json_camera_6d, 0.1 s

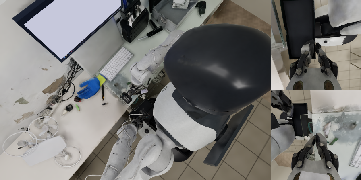R -12 27 907, -16 51 85, -73 -64 25, 0. L 43 217 980, 39 -19 90, 69 70 -15, 2. Camera 983, 0 -22 -98
{"right": {"position": [-0.012, 0.027, 0.907], "rotation": [-0.664, 0.580, -0.471, -0.731, -0.636, 0.247], "gripper": 0.000}, "left": {"position": [0.043, 0.217, 0.980], "rotation": [0.605, -0.683, -0.408, 0.694, 0.704, -0.150], "gripper": 0.002}}

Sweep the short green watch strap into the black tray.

{"right": {"position": [-0.017, 0.059, 0.932], "rotation": [-0.646, 0.615, -0.452, -0.754, -0.608, 0.249], "gripper": 0.000}, "left": {"position": [0.042, 0.216, 0.981], "rotation": [0.607, -0.684, -0.406, 0.694, 0.704, -0.148], "gripper": 0.000}}
